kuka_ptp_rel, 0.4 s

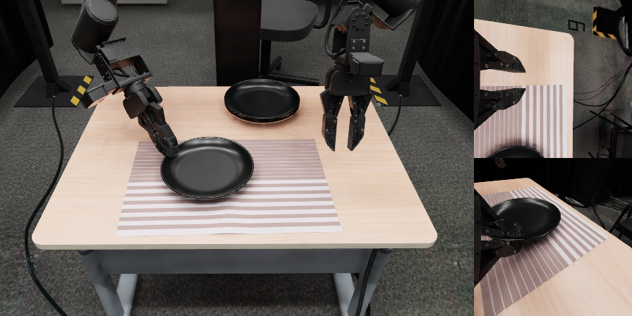R joints 6 -18 4 -79 -75 42 -7, 374 -165 30, 48 49 -73, -37 -64 -67, 6. L joints -11 12 -7 -94 46 76 36, 439 212 103, 35 0 -94, 2 -100 0, 34. Camera 1074 -10 607, -76 0 -65, 1 100 0

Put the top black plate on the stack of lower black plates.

R: PTP_REL {A1 8.38, A2 -4.64, A3 -1.37, A4 -10.49, A5 -8.33, A6 -0.53, A7 3.27}
R: GRIP(0.0)
L: GRIP(33.8)
